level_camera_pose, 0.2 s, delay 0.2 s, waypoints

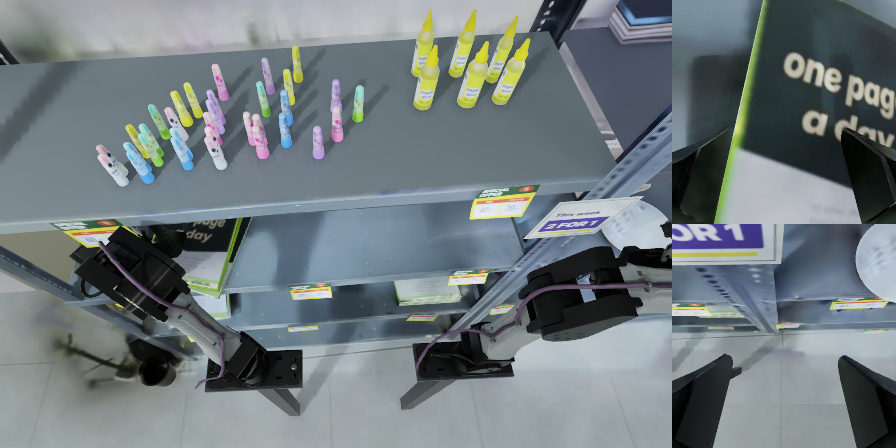R 548 708 305, -3 56 83, 100 -3 5, 87. L -439 896 477, 15 38 91, 93 -37 0, 87. Camera 931, -1 87 50, 100 1 0
R637677326497556583600497505087 L390724369515538591593463500087

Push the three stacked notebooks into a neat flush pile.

L392722370518536592592461497087
